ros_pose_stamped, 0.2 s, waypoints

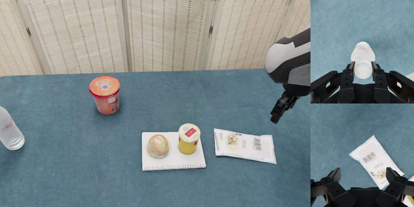R 435 -362 173, 0 0 -100, -69 72 -1, 85. L 398 515 235, 0 -1 -100, -94 34 0, 30. Camera -88 13 767, 68 2 -73, 3 -100 0
right_pose: {position: {x: 0.4353, y: -0.3625, z: 0.1732}, orientation: {x: -0.373, y: 0.928, z: -0.003, w: 0.001}}
right_gripper: {position: 0.0849}
left_pose: {position: {x: 0.3979, y: 0.5151, z: 0.2347}, orientation: {x: 0.576, y: -0.818, z: 0.003, w: 0.003}}
left_gripper: {position: 0.0301}

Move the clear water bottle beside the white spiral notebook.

right_pose: {position: {x: 0.4355, y: -0.3624, z: 0.1730}, orientation: {x: -0.373, y: 0.928, z: -0.003, w: 0.001}}
right_gripper: {position: 0.0850}
left_pose: {position: {x: 0.3972, y: 0.5045, z: 0.2350}, orientation: {x: 0.576, y: -0.817, z: 0.002, w: 0.003}}
left_gripper: {position: 0.0000}
